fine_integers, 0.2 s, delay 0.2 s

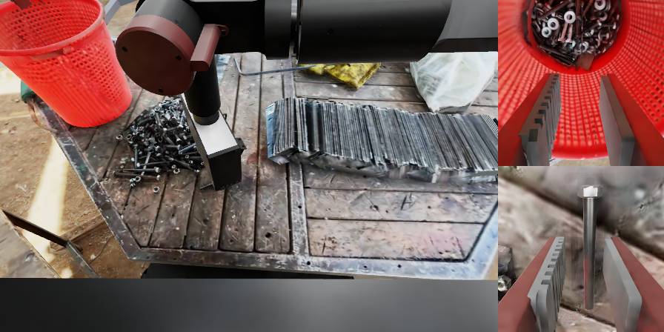R 346 58 23, 0 0 -100, -91 -41 0, 19. L 544 373 249, 19 -1 -98, 63 77 12, 20. Base. Head 0 57. Camera 109 0 417, 55 0 -84, 0 -100 1
34635,5791,2276,-26391,17013,14,1920,54389,37335,24896,10146,27812,864,1963,0,0,0,-1,10012

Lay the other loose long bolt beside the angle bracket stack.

34485,5867,1340,-26441,16960,-30,1719,54384,37339,24907,10138,27807,865,2028,-3,-2,-6,0,9987
